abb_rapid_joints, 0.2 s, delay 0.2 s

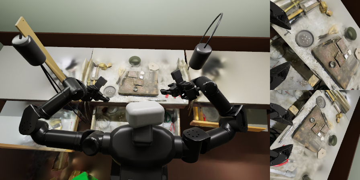R joints -55 -62 27 -126 -142 72 -61, 415 -156 240, 53 38 -76, 59 -81 1, 58. L joints 56 93 73 -133 109 70 21, 393 283 157, 47 -19 -86, -62 -76 -17, 92. Camera -132 16 1151, 50 3 -87, 5 -100 -1
T_ROB_R: MoveAbsJ [-55.4,-61.9,26.8,-125.9,-141.6,72.4,-61.0], vmax, fine, tool0;
T_ROB_R: g_MoveTo 58.3;
T_ROB_L: MoveAbsJ [56.5,92.9,73.0,-133.2,108.6,69.6,21.5], vmax, fine, tool0;
T_ROB_L: g_MoveTo 92.4;

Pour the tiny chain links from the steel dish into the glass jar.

T_ROB_R: g_MoveTo 59.6;
T_ROB_L: MoveAbsJ [59.2,116.7,61.6,-122.7,110.1,66.7,29.2], vmax, fine, tool0;
